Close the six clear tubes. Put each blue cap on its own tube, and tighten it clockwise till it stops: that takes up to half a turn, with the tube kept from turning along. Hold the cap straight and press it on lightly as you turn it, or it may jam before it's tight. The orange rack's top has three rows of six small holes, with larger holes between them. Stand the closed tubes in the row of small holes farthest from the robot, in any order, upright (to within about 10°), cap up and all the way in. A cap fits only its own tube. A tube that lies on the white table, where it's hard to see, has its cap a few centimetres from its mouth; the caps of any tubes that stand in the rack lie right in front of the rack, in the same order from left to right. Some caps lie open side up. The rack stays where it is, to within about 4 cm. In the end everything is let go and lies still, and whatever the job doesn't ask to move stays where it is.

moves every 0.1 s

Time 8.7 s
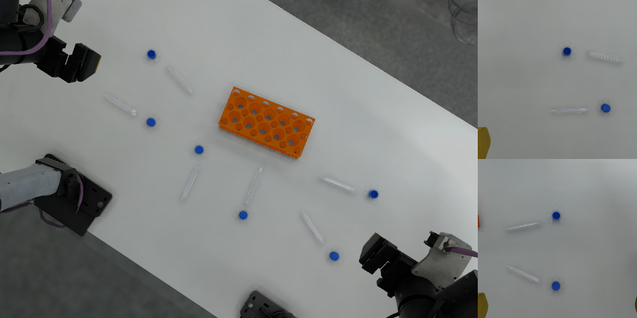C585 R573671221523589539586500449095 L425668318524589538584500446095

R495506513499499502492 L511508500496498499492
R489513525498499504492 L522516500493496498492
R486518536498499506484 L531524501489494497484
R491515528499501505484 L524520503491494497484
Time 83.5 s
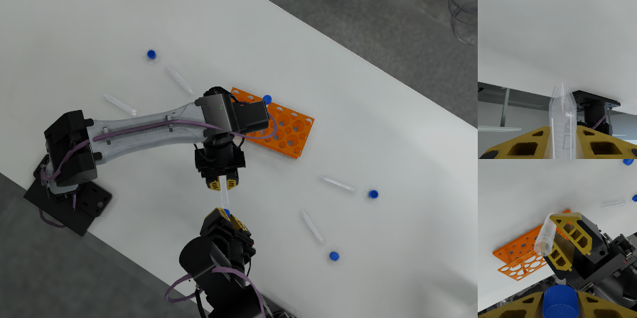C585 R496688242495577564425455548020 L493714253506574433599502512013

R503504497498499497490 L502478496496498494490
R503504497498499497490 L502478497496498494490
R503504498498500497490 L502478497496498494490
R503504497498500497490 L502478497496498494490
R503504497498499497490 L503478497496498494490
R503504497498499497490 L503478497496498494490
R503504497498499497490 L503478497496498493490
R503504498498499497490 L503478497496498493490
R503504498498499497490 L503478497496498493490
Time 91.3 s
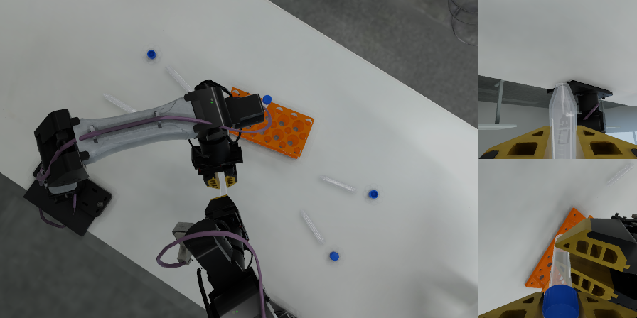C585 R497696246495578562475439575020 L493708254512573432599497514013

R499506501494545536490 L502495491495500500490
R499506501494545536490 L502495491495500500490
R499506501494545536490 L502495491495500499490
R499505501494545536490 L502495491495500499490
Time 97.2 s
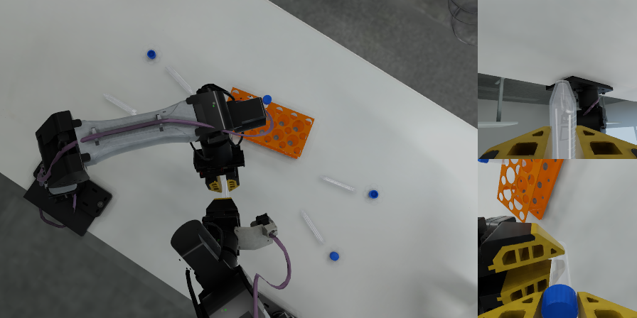C585 R492698243501579561512560421021 L494708252512571431599496513013

R500494503502503501500 L490500500499492512490
R499494503502503500500 L488500500499490514490
R498495503 L485499500499488517490
R498495503 L483499500500487519490
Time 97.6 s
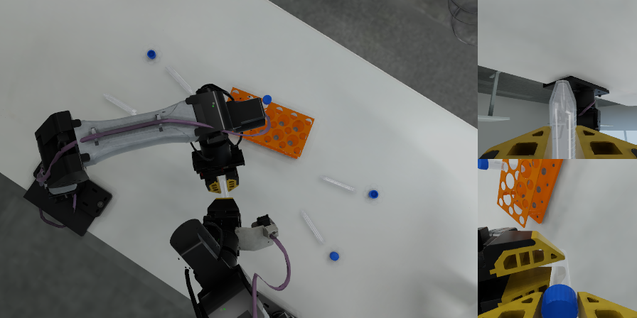C585 R493698243503580560510560420021 L493708252512571430598502519013

R497495503 L482499500500486520490
R496495503 L484499501500489516490
R496495503 L486500502501492512490
R496495502 L488500502502496509490
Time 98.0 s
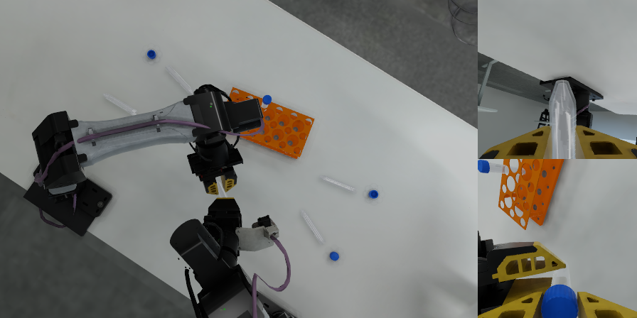C585 R493697243504579561509560421021 L492707251511571430595514529013

R495496502 L489501502502498507490
R495496502 L490501502502498506490
R495496502 L490501503502499505490
R495496502502498500500 L490501503502499505490
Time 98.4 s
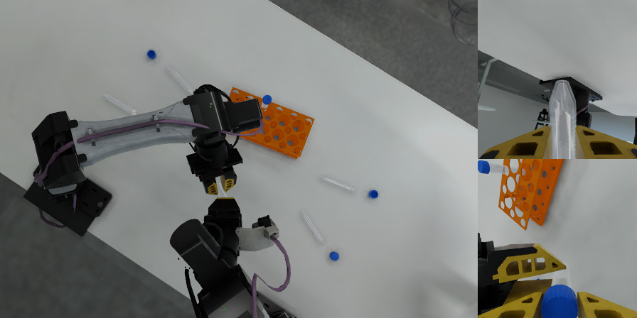C585 R493697243504579561508560421021 L491707251511571430594515530013

R495496502502498500500 L490501502502499505490
R496496502 L491501502503499505490
R496496502 L491501502503499505490
R495496502 L491501503503499505490
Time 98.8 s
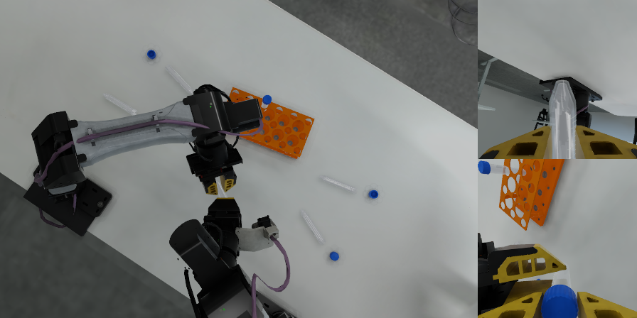C585 R493697243504579561508560421021 L491707251511570430594516530013

R495496502 L491501503503499504490
R495496502 L491501503503499504490
R495496502502498501500 L491501503503499504490
R496496502501498501490 L491501504503499504534
R496496502 L491502504503500504534
R496496502 L491502504503500504525
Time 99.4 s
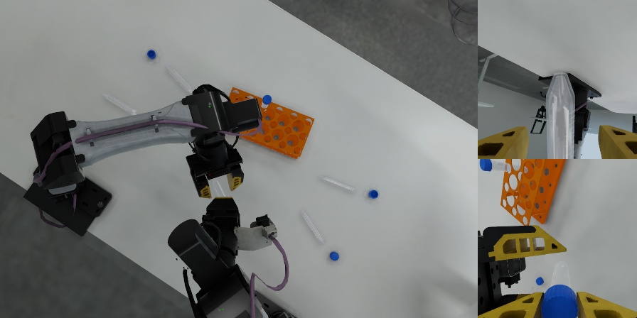C585 R492697244504579562508561421020 L491706250512569429594516531045

R499497501 L490505505504501505500
R500498500 L490506505505501505500
R500498499 L490506506505501505500
R501498499 L489506506506501505500
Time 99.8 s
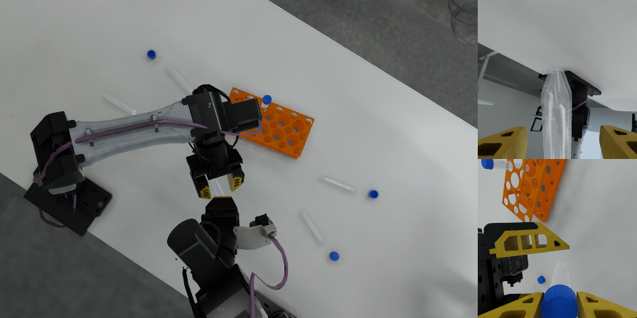C585 R492697244503578562508562422020 L492706250512568428594517531046

R501498499 L489506506506501505500
R501498499 L489507506506501505500
R501498499 L489507507506501505500
R501498499 L489507507506501505500
R501498499 L489507506506502505500
R501499499 L489507506506502505500
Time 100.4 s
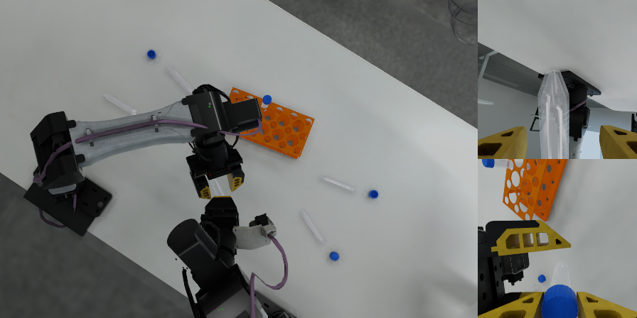C585 R492696244502578562508562422020 L492706250512568428593517531046

R502499498 L488498517507502504500
R502500498 L487489528507502504500
R502493508498493495490 L486490541510504501500
R501487517497487490490 L483501551513506500500
